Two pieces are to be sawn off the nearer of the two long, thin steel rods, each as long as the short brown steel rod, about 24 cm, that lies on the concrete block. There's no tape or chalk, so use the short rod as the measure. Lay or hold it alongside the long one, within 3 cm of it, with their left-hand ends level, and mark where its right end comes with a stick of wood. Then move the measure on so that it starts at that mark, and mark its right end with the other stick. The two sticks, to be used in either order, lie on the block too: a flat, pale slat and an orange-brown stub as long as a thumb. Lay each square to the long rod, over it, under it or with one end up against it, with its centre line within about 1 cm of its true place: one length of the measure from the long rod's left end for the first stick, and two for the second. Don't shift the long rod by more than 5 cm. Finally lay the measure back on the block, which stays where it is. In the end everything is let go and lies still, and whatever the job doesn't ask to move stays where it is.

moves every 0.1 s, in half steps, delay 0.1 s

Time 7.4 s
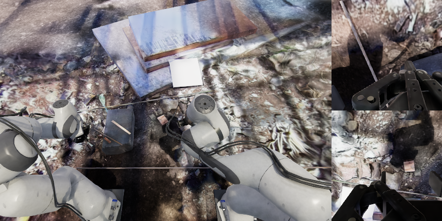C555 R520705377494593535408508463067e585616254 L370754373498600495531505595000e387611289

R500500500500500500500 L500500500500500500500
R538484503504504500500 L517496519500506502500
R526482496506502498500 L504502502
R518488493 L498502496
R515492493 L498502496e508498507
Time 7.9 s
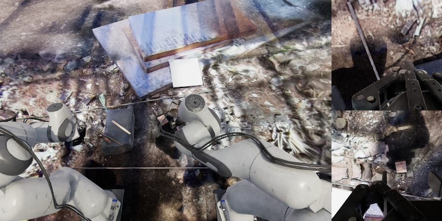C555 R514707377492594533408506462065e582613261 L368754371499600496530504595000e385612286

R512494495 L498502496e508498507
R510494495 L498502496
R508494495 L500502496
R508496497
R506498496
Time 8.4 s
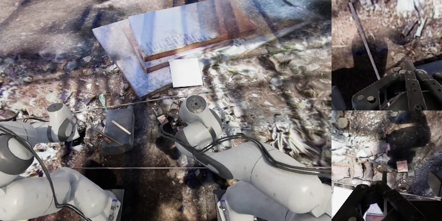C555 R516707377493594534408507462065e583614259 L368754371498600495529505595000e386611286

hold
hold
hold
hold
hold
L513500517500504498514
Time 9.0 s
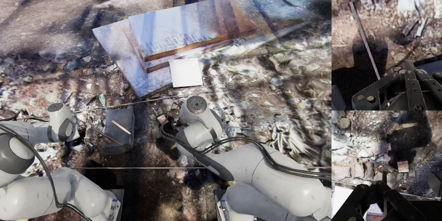C555 R516706376493594535408508462065e583615258 L368754371498600495529505596000e386611287

L526500534502510498506
L548500565502520496515
L562502592504528496508
L567506607504532498522
L563508610504532500513
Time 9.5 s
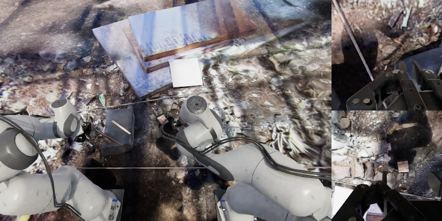C555 R516706376494594535408508462065e583615258 L377753379503600497536501593018e388611293

L544508593502528504517
L525506576502524506509
L503504548501516508505
L488502529502510506500
L481502515504506504500
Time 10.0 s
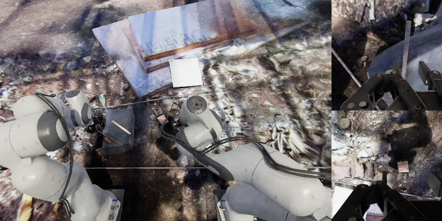C555 R516707376494594535408508462065e583615258 L387754394503600497548501588036e402610309

L484500507504504502500
L488498505
R496498502 L494498506
R498498502 L498498504
R498498502
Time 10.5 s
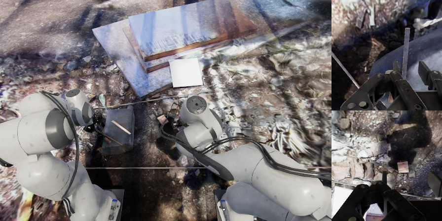C555 R516707376494594534408508461065e583615258 L385754395502600498549500587036e404611310

R498498502
R498498502
R498498502
hold
hold
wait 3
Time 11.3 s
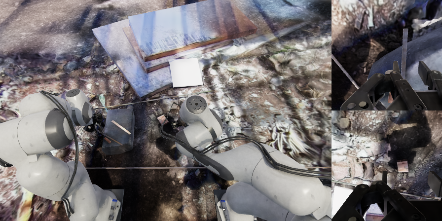C555 R516706376493594534408508461065e583614258 L385754395502600499550500587036e404611310

hold
hold
hold
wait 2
L498520500500500500490
L498542500500500500490
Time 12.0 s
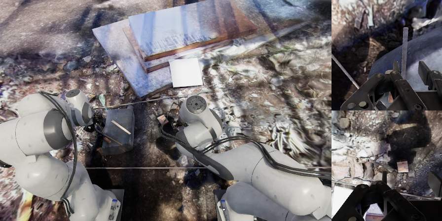C555 R516707376493594534408508461065e583614258 L386754395503600499550499587035e404611311

L496554500498500502490
L490560499497502508500
L486556499495502512500
L486550501495502510500
L488540503498502506500e535522548
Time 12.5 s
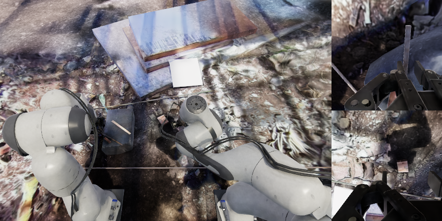C555 R516707376493594534408508461065e583614258 L387761394505600500549498587023e414613318

L489532507e519518539
L491522507
L496516506
L498514504
L502514504
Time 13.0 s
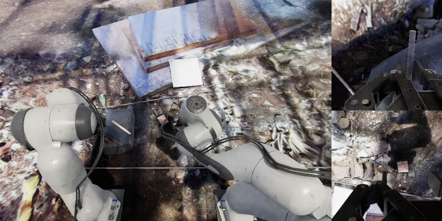C555 R516706376493594534408508461065e583614258 L385764394503600500550499587023e416615322

L502514504
L500514504
L498512504
L500510504
L500508504
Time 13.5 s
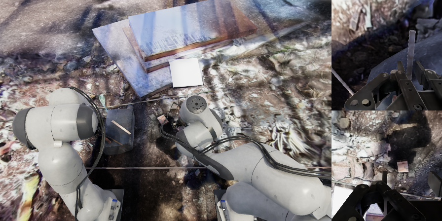C555 R516706376493594534408508461065e583614258 L386765394503600500550499587023e417615322

L500506502
L500504500
hold
hold
hold
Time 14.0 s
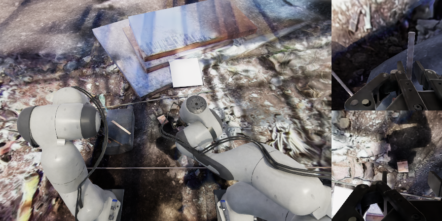C555 R516706376493594534408508461065e583614258 L385766395502600499550500586023e418616324

hold
hold
L502498498498500500476
L502498498498500500476
R472508500498496500500 L502498498498500500480
R444516502498492500500 L502500498498500500489
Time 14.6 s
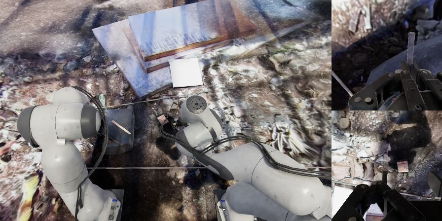C555 R516706376493594534408508461065e583614259 L385766395502600499550500586010e418616324

R394532503494486498500 L500498500500500500491e484496497
R354548502492482497500 L500498500500500500491e482496495
R327558505488480497493 L500476500498496500491
R317564512486478499493 L500452498498490500491
R312566518484478499492 L482426477498482500491
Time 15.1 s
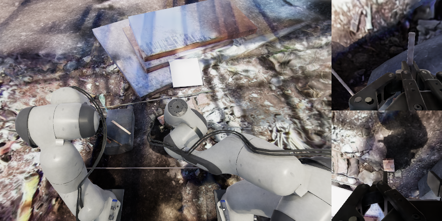C555 R497712375493594533412510453061e577611272 L385765395501600498550502586009e416615322

R310566521484478501500 L469410456498474498491
R360548519486486503500 L481428455500478494491
R357548515484486503500 L471456426503476488491
R353548514484484501500 L456482401503474488491
R331552507484482499494 L434496379503472490491
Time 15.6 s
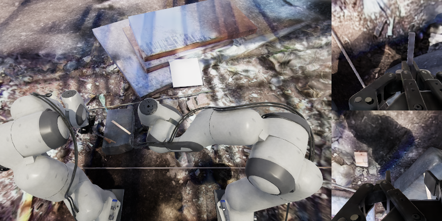C555 R470721377491596527419509442056e566611302 L374754388496600494539507592009e400610307

R313558502480480499494 L422498373503470492491
R306564499480480497493 L422508377503470492491
R305568501480480495500 L426518383502468494491
R307570505482480495495 L433550395500468498491
R307570505484480495500 L436578406500468500491
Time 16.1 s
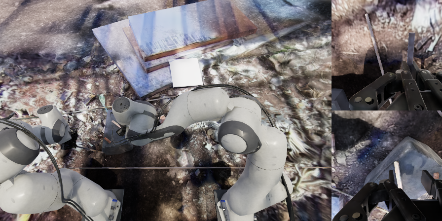C555 R439730378489597519428505431047e553626329 L355756364499600491520509598009e389611291

R313574506484480495495 L445606424498472504491
R317578506486478493500 L444624436493476508491
R347576506488478495500 L443616450491482515491e592550773
R373568506488480495500 L441620450487486517491e557564750
R417542511492484497500 L451606447485492515491e529564696
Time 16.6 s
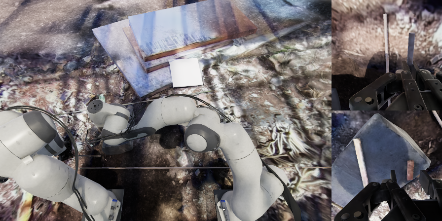C555 R410743378490599511435502424041e530651338 L349768355505600496503504600009e394611306

R451520509494490500500 L461582451485496511491e507554637
R474504506496492500500 L472550468489500507491
R486494501498494500500 L479522491496500506491
R490490495498492498500 L484506503
R491492489498492498500 L488502503
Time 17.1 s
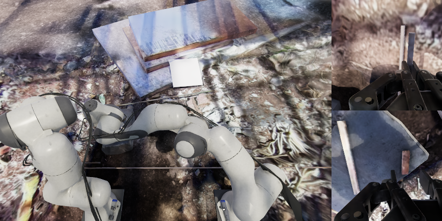C555 R403748380490599509437501422041e522664337 L344779348501599488500512599009e398618328

R491496485498494498500 L492502501
R493502487 L494502500
R496504494 L496502498
R500504500
R504502502
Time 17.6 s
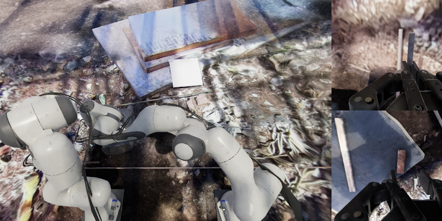C555 R401747379491599508440501420041e520665335 L343779349500599489499511599009e398618329

R504500502
hold
hold
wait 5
R500524502500500502494 L503518482
R498548504500500502494 L504538466
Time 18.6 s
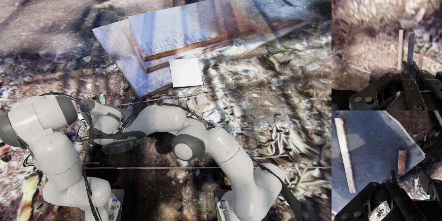C555 R401747379491599508440501420041e520666335 L343780348500599489499511599009e397619330

R496574506500500502492 L503554454
R491592507 L499562448e424532523
R488582505 L497558462e421532517
R486566503 L496552476
R482542503 L497532490
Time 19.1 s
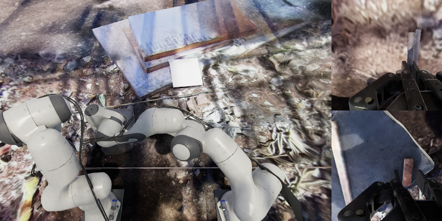C555 R403759380492599507439501420031e520670336 L344789341499599489498511599009e389623333

R482524505 L498520502
R482516507 L499510508
R482516507 L499506510e481500489
R484514507 L499504508e481500489
R484512505 L498504502
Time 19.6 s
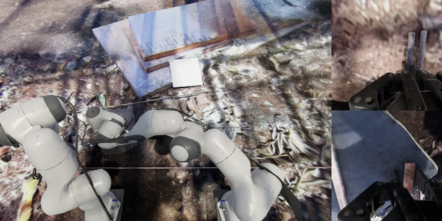C555 R402763380492599507440500420031e519673336 L344792340499599489500511599009e384625333

R486510505
R486510505
R486510505 L506500504
R488510503 L504500504
R492506501
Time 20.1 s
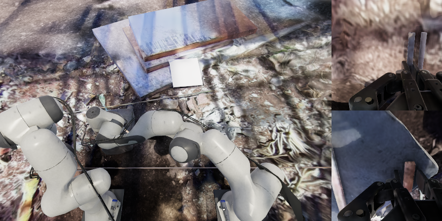C555 R401764380491599507440500420031e518674336 L343792341500599489499511599009e382625332

R494504502
R498504502
R500504502
R502504502
R502504502
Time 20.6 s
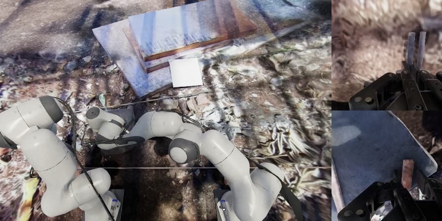C555 R400764380490599508440500420032e518675336 L343792341500599489499511599009e382625332

R502504502
R502504502
R502504502
R502504502
R502504502
R502504502
R502504502500500500469
R502504502500500500469
R500506500500500500472
R498504494498500502482
R499502490498500502487
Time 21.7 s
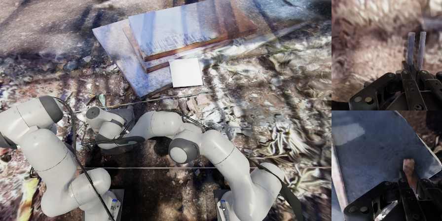C555 R401764382491599509440501420013e518675336 L343792341500599489499511599009e382625332

R499502490498500502487
R497478486494510504487
R497452484492522505490
R485436449485542507490
R478422416479558509490
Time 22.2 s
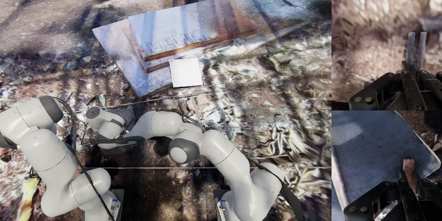C555 R400762381489599509436500423013e518675335 L343792341500599489499511599009e382625332

R466438373477566511490
R462460345477570509490
R472508352476572506490
R485546371476574506490
R503590418478574507490
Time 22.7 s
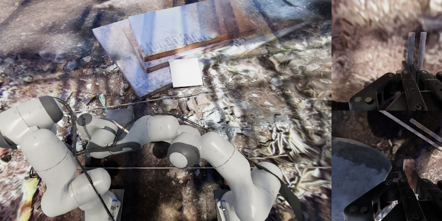C555 R389758360482598502412485454013e515671330 L343792341500599489499511599009e382625332

R517620455478574507490
R523614480480564505490
R523596489482552503490
R517550489486534501490
R511512487490522499490
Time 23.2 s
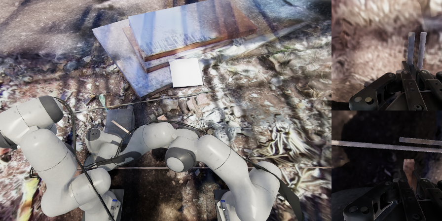C555 R389780354477597500403477490013e514676329 L343792341500599489499511599009e382625332

R509488487492514499490
R507478486494512500490
R509480487494510498490
R511480487494508498490
R513482489496506496490
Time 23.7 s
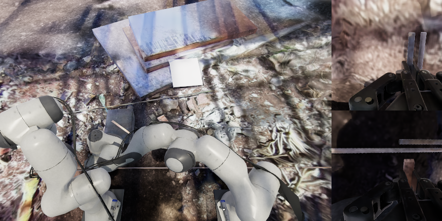C555 R388782353476597499403476496013e513678329 L343792341500599489499511599009e382625332

R516486493498504496490
R516492495
R514498497
R510502499
R506504500
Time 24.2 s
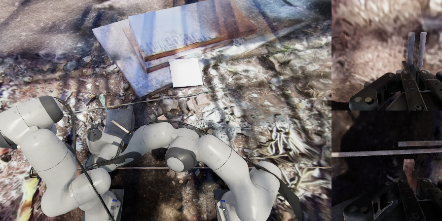C555 R390779352477597498403477499013e514675329 L343792341500599489499511599009e382625332

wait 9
R496500500
R496500498
R494520496
R492540493
R491558489
R487570489
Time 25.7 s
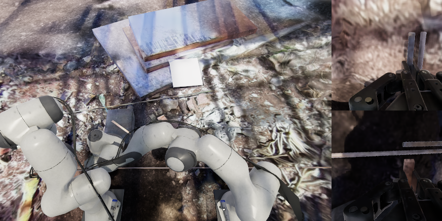C555 R392782351479598498402479499013e514676329 L343792341500599489499511599009e382625332

R481562491
R476550494
R476536498504498506490
R476526502504498506490
R478516507506498506490
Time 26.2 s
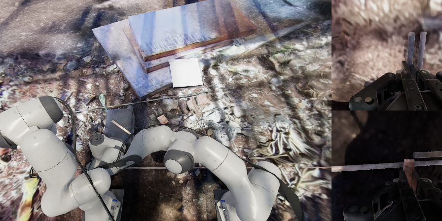C555 R392790349480598496402480500013e513681329 L343792341500599489499511599009e382625332

R480512507506498506490
R480510507506498504490
R482510507506498504490
R482510505506498504490
R484512505506498504490
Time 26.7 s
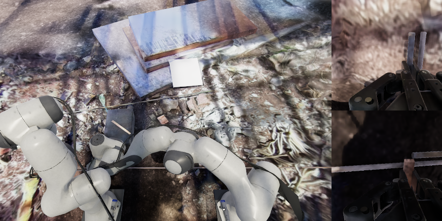C555 R391791349479598496402479500013e512682328 L343792341500599489499511599009e382625332

R486510503504498504490
R490508503
R494504504
R496504502
hold
